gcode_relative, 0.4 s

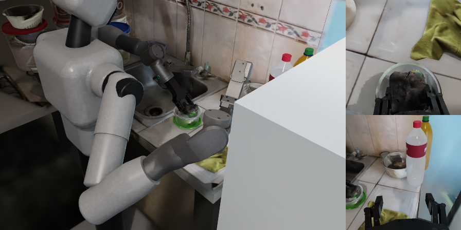R 252 -442 467, 90 35 -27, 36 -93 -2, 72. L 367 -120 232, 23 -61 -76, -94 -35 0, 53. Camera -392 -858 949, 55 60 -58, 74 -67 0

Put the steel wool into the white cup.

T2 G91 G1 X0.3 Y0.6 Z-7.0 A0.0 B0.0 C0.0 S39.6
